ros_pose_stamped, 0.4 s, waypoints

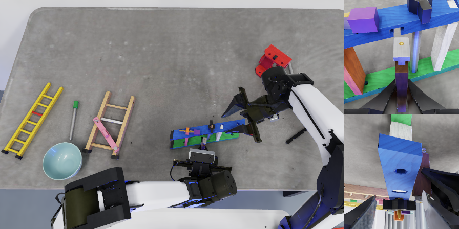R 309 -140 122, -12 69 -71, -98 -18 0, 46. L 252 -75 54, 85 -10 -52, -12 -99 -1, 9. Camera 13 15 839, 41 1 -91, 2 -100 0
right_pose: {position: {x: 0.3093, y: -0.1404, z: 0.1217}, orientation: {x: -0.710, y: 0.592, z: 0.292, w: 0.246}}
right_gripper: {position: 0.0460}
left_pose: {position: {x: 0.2516, y: -0.0747, z: 0.0543}, orientation: {x: 0.871, y: -0.057, z: 0.488, w: 0.027}}
left_gripper: {position: 0.0087}

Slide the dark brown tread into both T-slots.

right_pose: {position: {x: 0.3094, y: -0.1404, z: 0.1218}, orientation: {x: -0.711, y: 0.591, z: 0.291, w: 0.246}}
right_gripper: {position: 0.0464}
left_pose: {position: {x: 0.2568, y: -0.0741, z: 0.0539}, orientation: {x: 0.865, y: -0.051, z: 0.498, w: 0.037}}
left_gripper: {position: 0.0000}
